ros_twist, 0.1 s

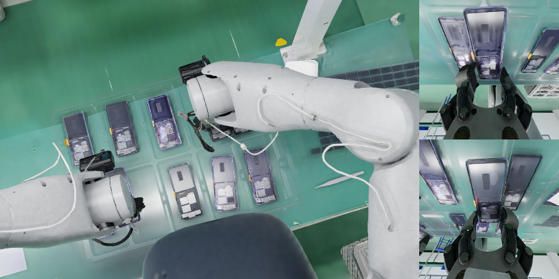R 422 -71 60, 0 0 -100, 13 -99 0, 50. L 271 166 64, 0 -1 -100, 10 -99 1, 49. Camera 180 -2 1202, 18 -4 -98, -21 -98 0

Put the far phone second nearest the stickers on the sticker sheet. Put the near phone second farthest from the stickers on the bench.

right_twist: {linear: {x: -0.136, y: -0.234, z: 0.016}, angular: {x: 0.02, y: 0.00, z: -0.11}}
right_gripper: {position: 0.036}
left_twist: {linear: {x: 0.074, y: 0.271, z: 0.007}, angular: {x: -0.02, y: -0.02, z: -0.03}}
left_gripper: {position: 0.036}
